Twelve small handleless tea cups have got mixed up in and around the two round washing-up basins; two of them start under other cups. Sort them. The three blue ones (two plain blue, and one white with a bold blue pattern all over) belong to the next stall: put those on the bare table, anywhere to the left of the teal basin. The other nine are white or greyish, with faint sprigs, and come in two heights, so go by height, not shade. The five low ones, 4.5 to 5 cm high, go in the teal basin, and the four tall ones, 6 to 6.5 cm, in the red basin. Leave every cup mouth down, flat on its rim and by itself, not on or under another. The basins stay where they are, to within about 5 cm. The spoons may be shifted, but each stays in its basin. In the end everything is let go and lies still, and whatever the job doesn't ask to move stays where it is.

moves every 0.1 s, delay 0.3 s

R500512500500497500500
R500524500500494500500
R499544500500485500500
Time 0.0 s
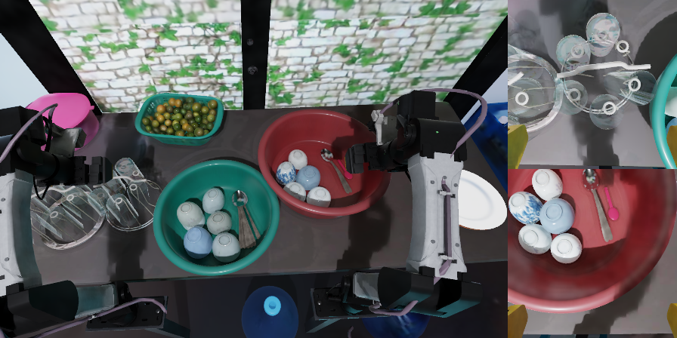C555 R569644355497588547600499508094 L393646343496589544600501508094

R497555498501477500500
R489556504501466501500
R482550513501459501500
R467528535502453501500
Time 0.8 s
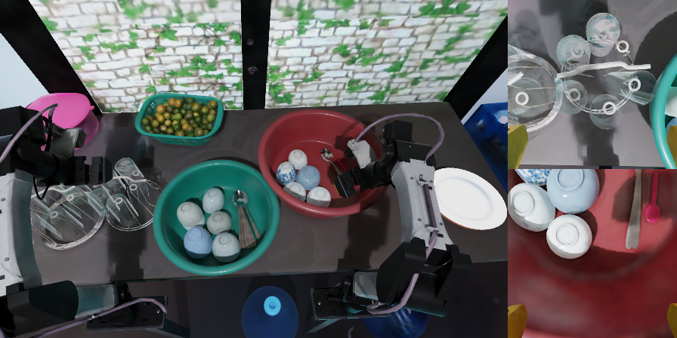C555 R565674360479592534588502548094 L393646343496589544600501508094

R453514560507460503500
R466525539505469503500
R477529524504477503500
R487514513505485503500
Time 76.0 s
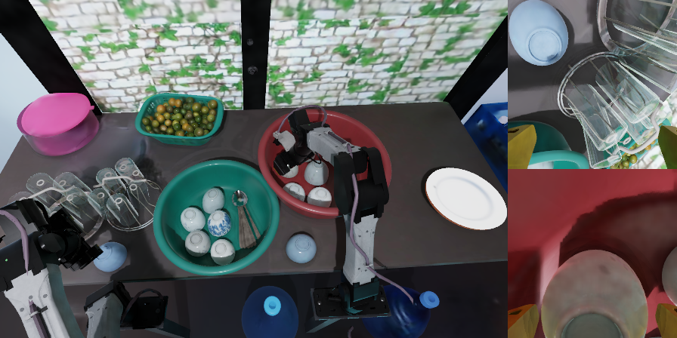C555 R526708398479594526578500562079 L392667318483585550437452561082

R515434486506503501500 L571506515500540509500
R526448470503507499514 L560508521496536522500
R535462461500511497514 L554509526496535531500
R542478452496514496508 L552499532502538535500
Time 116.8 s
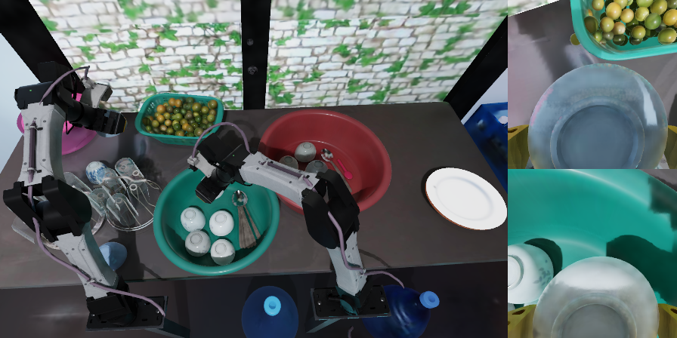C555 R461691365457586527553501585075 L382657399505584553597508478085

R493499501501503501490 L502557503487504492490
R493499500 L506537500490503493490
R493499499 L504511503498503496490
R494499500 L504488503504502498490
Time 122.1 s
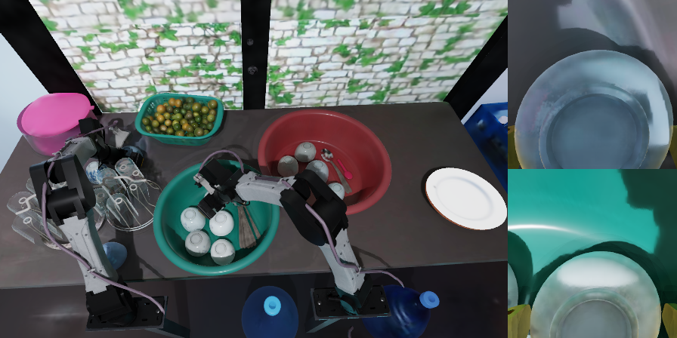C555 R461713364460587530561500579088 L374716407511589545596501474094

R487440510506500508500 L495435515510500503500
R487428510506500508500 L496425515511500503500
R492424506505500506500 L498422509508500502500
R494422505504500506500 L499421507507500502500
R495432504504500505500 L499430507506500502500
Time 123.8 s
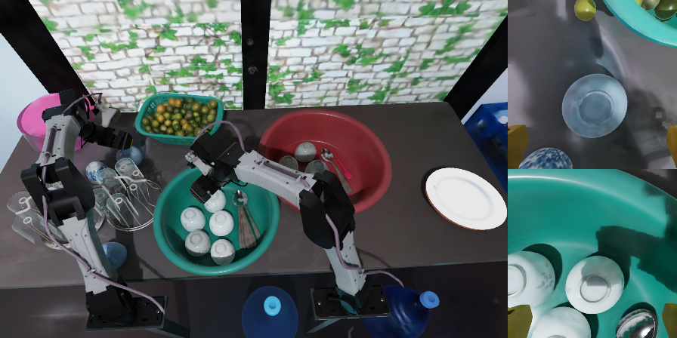C555 R460686365461587530561500579088 L374689409512589544596501474094

R500505500 L500497499
R500504500 L500497500
R500504500 L500497500
R500504500 L501497500
R500504500 L500497500
R500504500 L500497500
R500504500 L500497500
R500504500 L500497500
R500504500 L500497500
R500504500 L500497500
R500504500
R500504500
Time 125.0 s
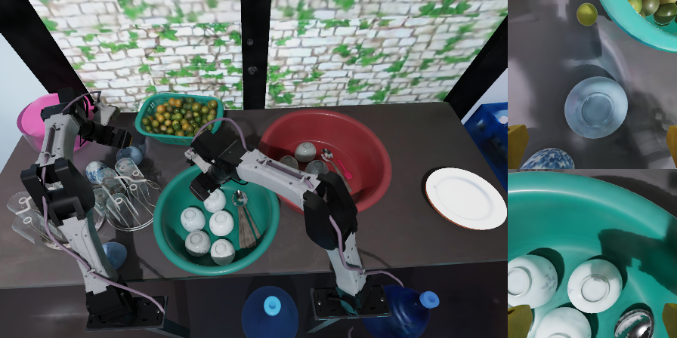C555 R460684365460586531561500579088 L374688409511588545596501474094

R500504500
R500504500
R500503500
R500504500
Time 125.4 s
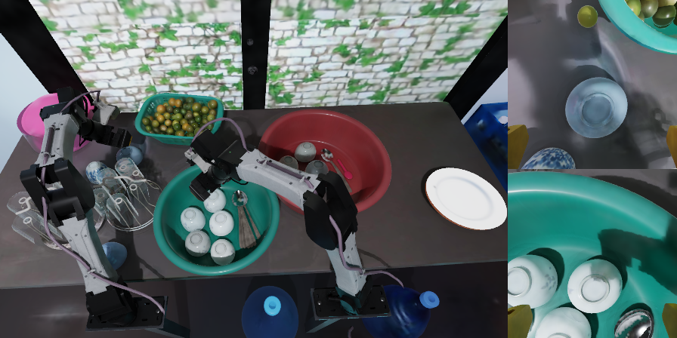C555 R460684365460586531561500579088 L374687409511588546596501474094

R500503500
R500503500
R500502500
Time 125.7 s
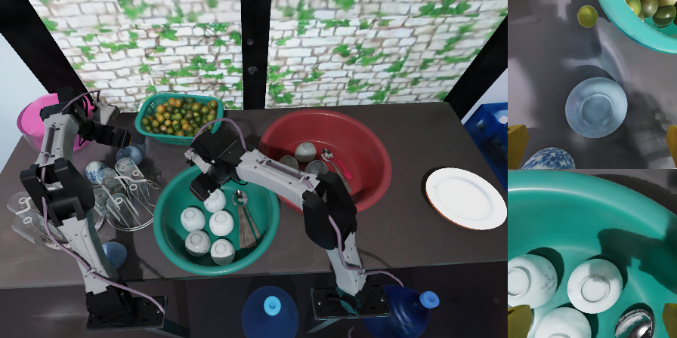C555 R460684365460586530561500579088 L374687409511588546596501474094

done
